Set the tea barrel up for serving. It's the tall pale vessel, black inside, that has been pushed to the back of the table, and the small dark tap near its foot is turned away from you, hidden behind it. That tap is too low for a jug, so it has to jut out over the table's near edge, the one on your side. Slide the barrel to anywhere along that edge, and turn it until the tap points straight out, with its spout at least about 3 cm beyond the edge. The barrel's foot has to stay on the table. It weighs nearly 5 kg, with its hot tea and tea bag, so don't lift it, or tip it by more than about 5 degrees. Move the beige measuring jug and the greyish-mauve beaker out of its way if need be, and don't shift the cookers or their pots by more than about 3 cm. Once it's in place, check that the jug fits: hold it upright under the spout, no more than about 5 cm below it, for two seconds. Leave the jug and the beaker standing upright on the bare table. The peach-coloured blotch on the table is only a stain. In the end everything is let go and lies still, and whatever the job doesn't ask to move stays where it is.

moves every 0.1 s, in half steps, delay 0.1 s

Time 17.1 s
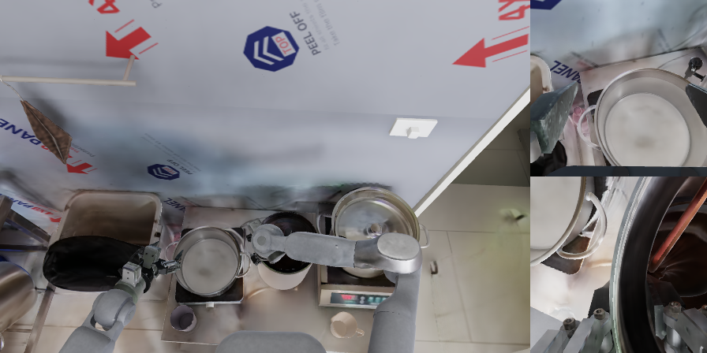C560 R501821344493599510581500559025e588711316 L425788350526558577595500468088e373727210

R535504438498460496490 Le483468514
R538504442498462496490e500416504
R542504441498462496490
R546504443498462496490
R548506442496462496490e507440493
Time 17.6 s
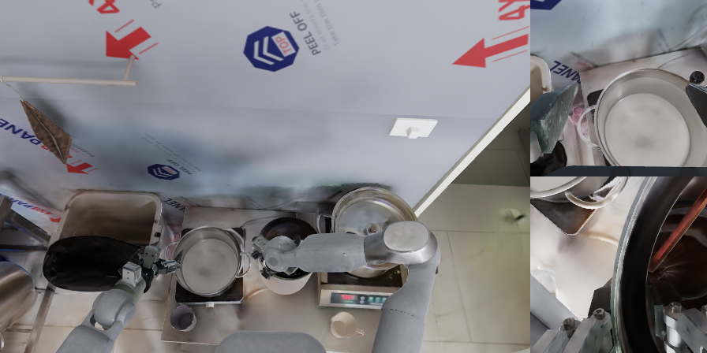C560 R508821334490599508560499580025e590695316 L425788350526559577595500468088e371724211

R552506446496462496490e507442491 Le489480511
R557506448498462496490 Le489480509
R557506450498464496490
R557506450496464496490e503450490
R550506446496468496514e485442496
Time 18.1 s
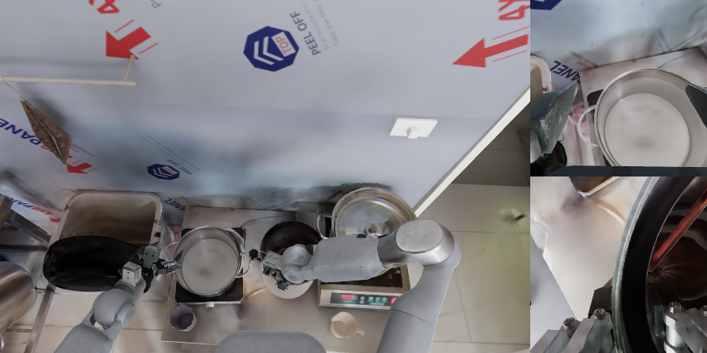C560 R519820326488599506529498596025e593683314 L425788350526559577595500468088e370722213

R546508441495472494500
R535508432495478494507 L526504495494504505467
R528510425493484495500e474468503 L551506488489510507467
R524510409491484495504e464466506 L596506479481518512475e459438605
R525510399489482495500 L620510473476520517492e447350697
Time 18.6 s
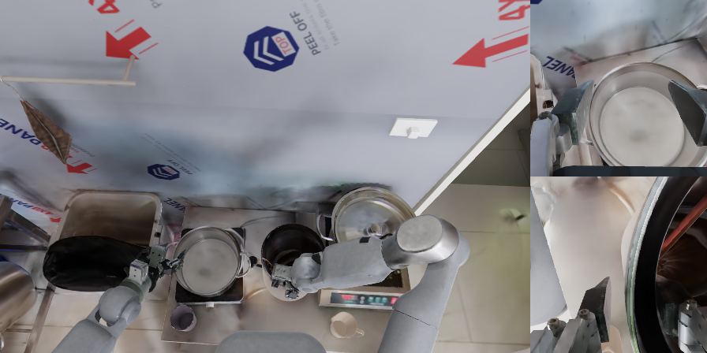C560 R523820319488599507515495599037e591675313 L433790349526566571593501464057e367720221

R527512396489482495500 L637510467474526519500
R529512398489482495500e464478506 L624516460472526523500e553256802
R533510402489480495500e459474509 L661508468472528517500e597222856
R540508403489480493500 L683506464467536528500e638160915
R544510403489482493500 L704514451458542537500e690134948
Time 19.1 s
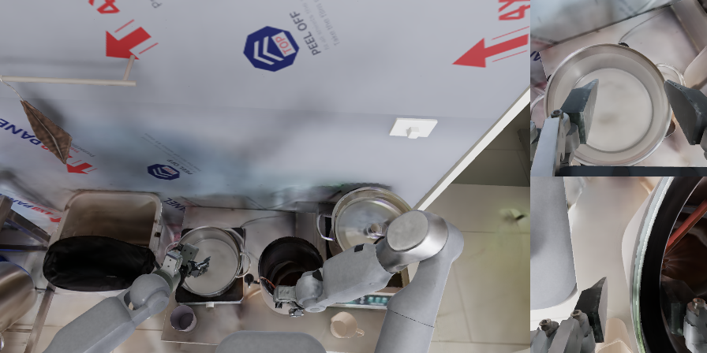C560 R526820303487599505498495600042e585670314 L458793343531577556589497455056e367719251

R542510405491480493500 L719516442453552547500e743106970
R544508407491480493500e482496504 L722520435450560558500e795078975
R546508406489482493500 L710524433452568572500e848052959
R548508410489484493500 L678530434455570583500e890032916
R545506419489484493500 L633540445460566595500e919030852
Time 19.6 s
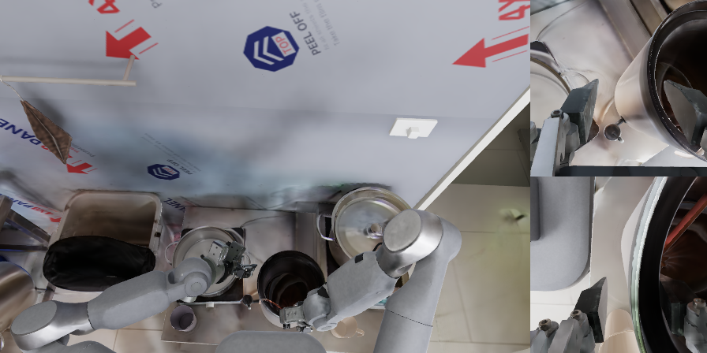C560 R530821293487599503484494599042e583669314 L502791333548583529576477439056e384715285

R541506429489490493500 L554546478475552599500e897052758
R536506440491494493500 L483548526493534597500e851106659
R531506452491496495500 L426536579509512582500e763198566
R526504459491498495500 L424510599518498550500e649318504
R526504461491500493500 L463496564514496517500
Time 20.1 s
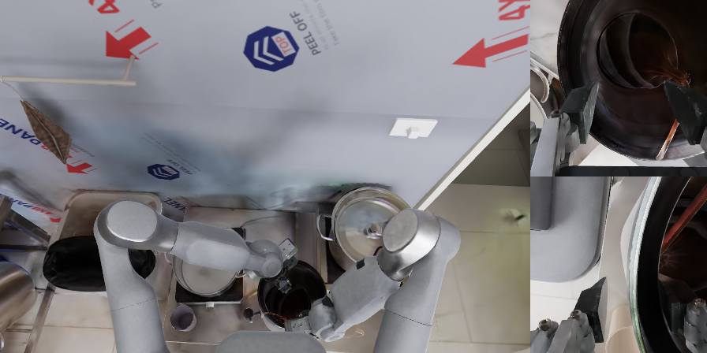C560 R532821288487599502479495598042e583669314 L512797329513599509563499422056e427672322

R526504461491500493500 L491502509
R524504463491500495500
R522506465491500495500
R522506463491500495500
R522506463491498495500
R524506465491498495500
R524504465491500493500
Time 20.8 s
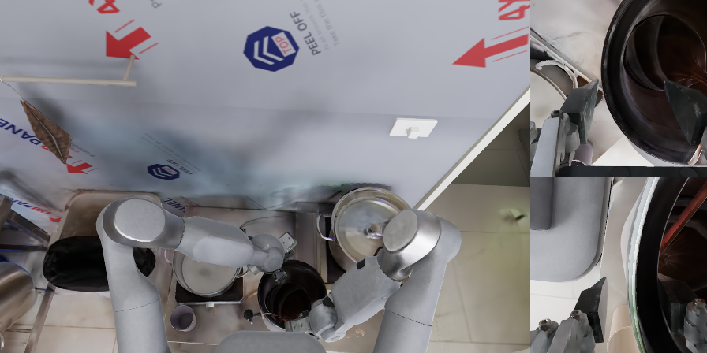C560 R533821287487599502479495598042e583669314 L511797330512599510563500423056e432666321

R522504463491500493500
R522504465491500493500
R521504468491498495500
R519504468491498495500
R519504468493500495500
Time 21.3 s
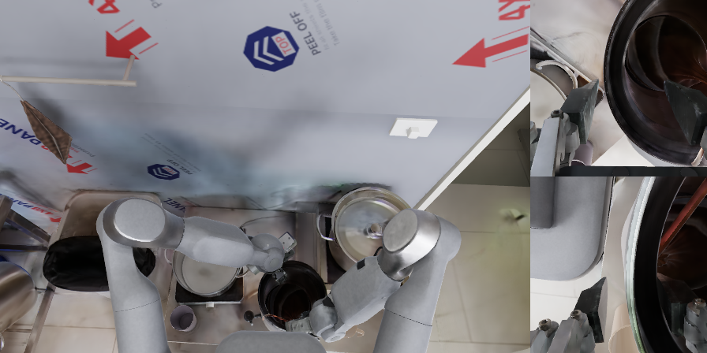C560 R533821287487599502479496598042e583669314 L511797330512599510563500423056e432666321

R519504468493500495500
R519504468491498495500
R519504468491498495500
R519504468491500495500
R519504468493500495500
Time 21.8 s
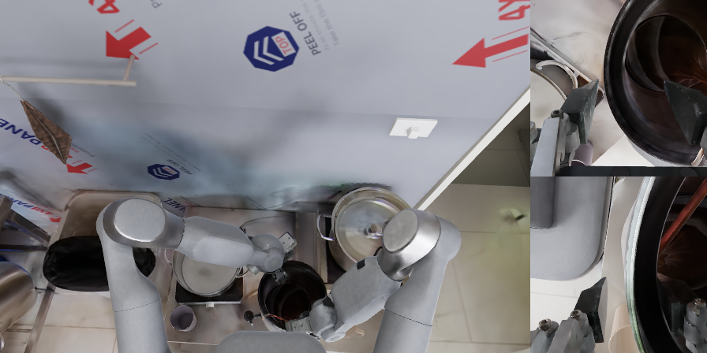C560 R533821287487599502479496598042e583669314 L511797330512599510563500423056e432666321

R519504468493500495500
R519504468491498495500
R519504468491498495500
R519504468491498495500
R519504468493500495500
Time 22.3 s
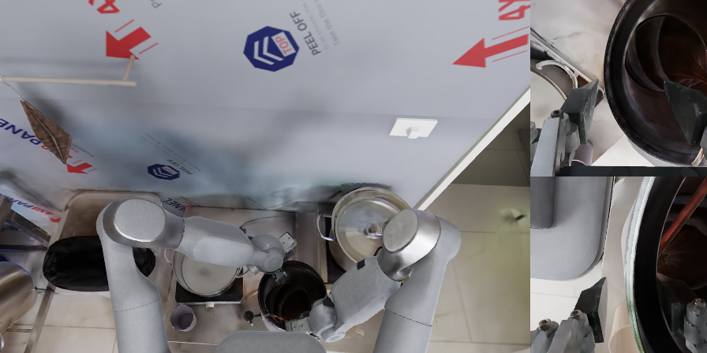C560 R533821287487599502479496598042e583669314 L511797330512599510563500423056e432666321

R519504468493500495500
R519504468491498495500
R519504468491498495500
R519504468491500495500
R519504468493500495500
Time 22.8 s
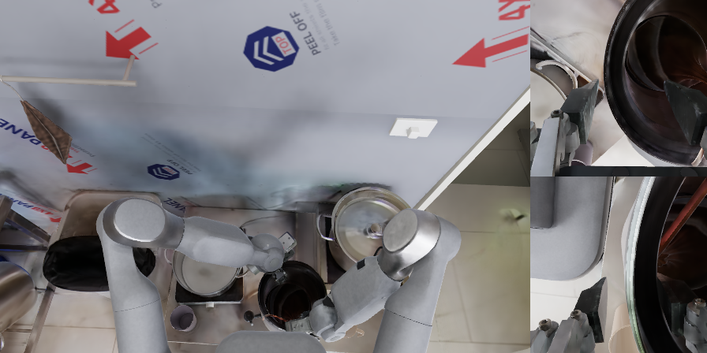C560 R533821287487599502479496598042e583669314 L511797330512599510563500423056e432666321

R519504468493500495500
R519504468491498495500
R519504468491498495500
R519504468491498495500
R519504468493500495500
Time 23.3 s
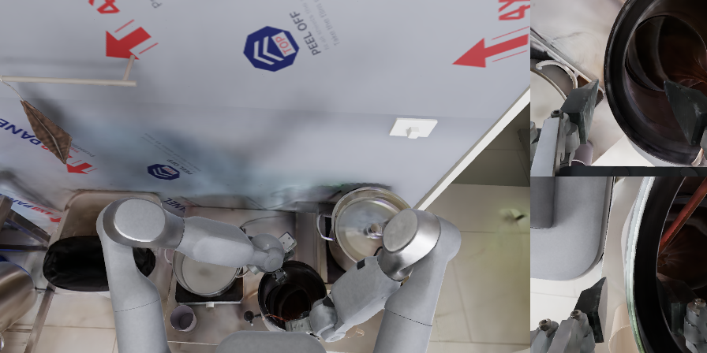C560 R533821287487599502479496598042e583669314 L511797330512599510563500423056e431667321

R519504468493500495500
R517504472491498495500 L491514507
R515504474491496495500 L484528516500502500500
R510504483493494495500 L486554516
R507504489494494497500 L494572515498500500500
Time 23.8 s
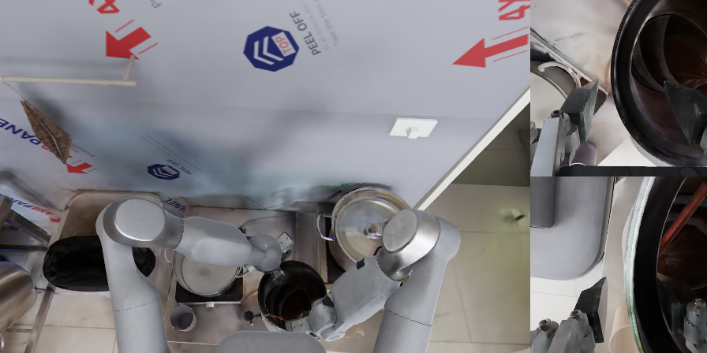C560 R533821287488599500478497597042e582668314 L509804332512599511562501422056e432672323

R502502496496492496500 L503584510
R498502502496492496500 L509588509
R496502504498492498500 L509572507
R495500509 L504554504e503556512
R498500502500496498460e504502500 L502526504500500498460e492536505
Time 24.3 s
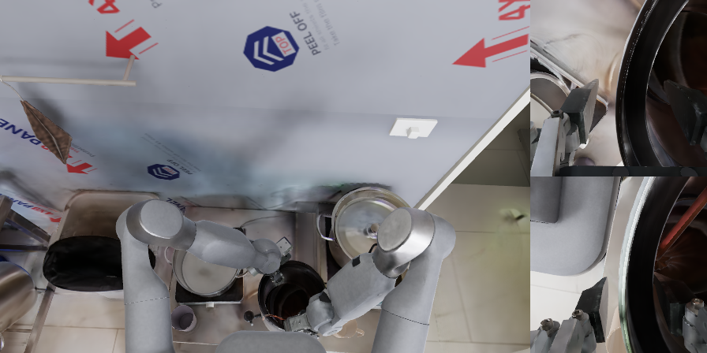C560 R533821288490599498474500596036e580668315 L510821334512599510562501421051e435683326

R500500500500498498460e504504500 L502510500498500498460
R500500496500498500470 L502500502500498500460
R501500494498500500476 L502500502500498500473
R503500494498500500476 L500500504500500500477
R503500494498500500476 L500500504500502500477
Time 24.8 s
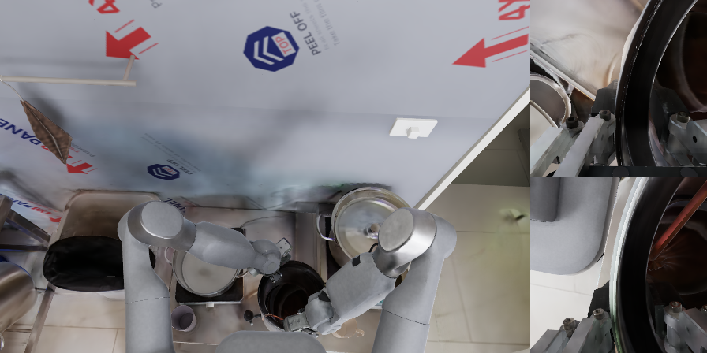C560 R533821288489599498473499596025e581668314 L511822334512599509562500422024e435686327

R504502496 L500500502500500500477
R504502496
R504500496
R504500496
R504502496
R504502496
R504500498
R504500498
R504500498
R504500498
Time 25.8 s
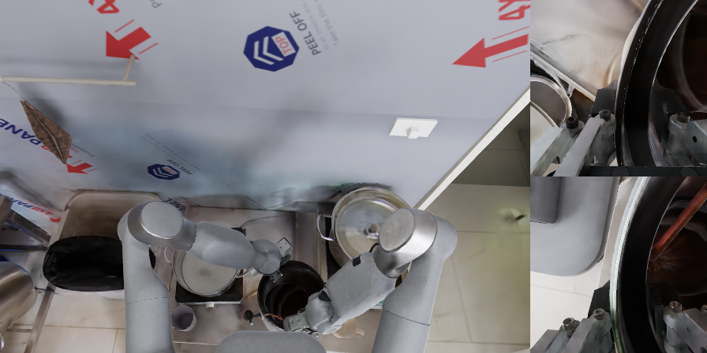C560 R532821288489599498473499596025e580667314 L511822334512599509562500421024e435686327

R502500498
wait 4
R506500497500496498490 L498500498500496500490
R508500499500492498490 L496500496500494502490
R516500500500484500490 L489500487498486502490
R524502501500478500490 L482500480496478504490
R533502504500472498490 L475500471495472507490
R535502508502468498490e511490493 L472500469495470507490e470530497
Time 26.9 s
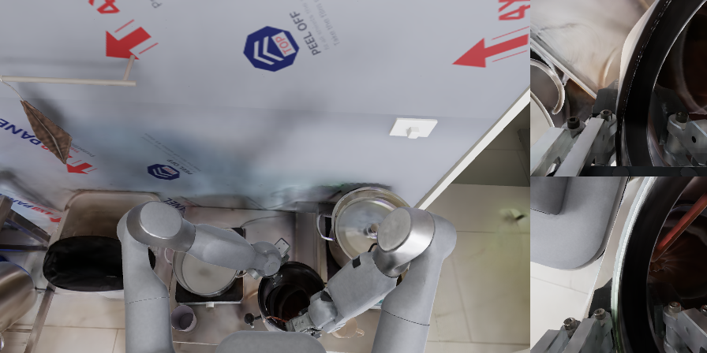C560 R535821288489599495458500591024e579665314 L508822330509599509574499432023e433688326

R536502514502468498490e521494492 L472500467495468507490e461540496
R532502517502470498490 L474500467494466505490
R532502519502470498490 L478500462494466505490
R533504523502468498490e507492493 L478500460492468505490e463546492
R531504525502468498490e519496492 L479502458492468505490e457562489
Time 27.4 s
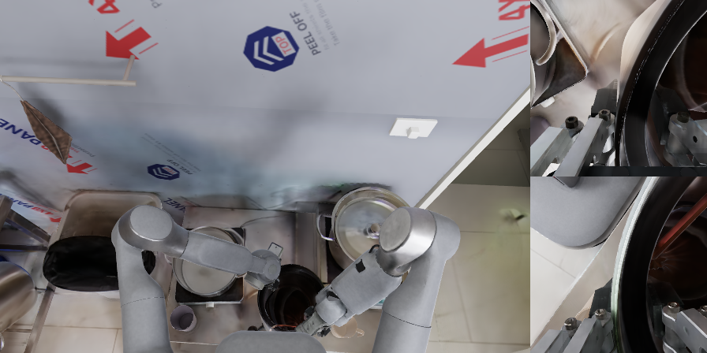C560 R542821290491599492430500571024e579661312 L503821322503600506592500460024e426696325

R529502527504470500490 L481502458490466503490
R527502527504470500490 L485502453490466503490
R527502529502468498490 L487502451490468503490e466560484
R526502531502466498490e513498494 L488502449490468503490e462574480
R524502534504466498490e525502493 L492502447490466501490
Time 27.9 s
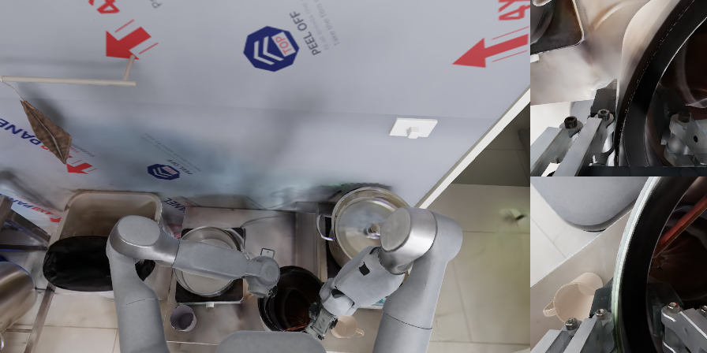C560 R547821294494599490413499550023e579659311 L501821314501600501599500486025e419708323

R515502531502470500490 L494502446490468501490
R509502531502468500490 L490502449488468501490e473556477
R510502533502466500490e506500499 L494502446488468501490e471566473
R510500533502466500490e516504496 L502502443488466499490
R506500534502468500490 L504502443488468499490
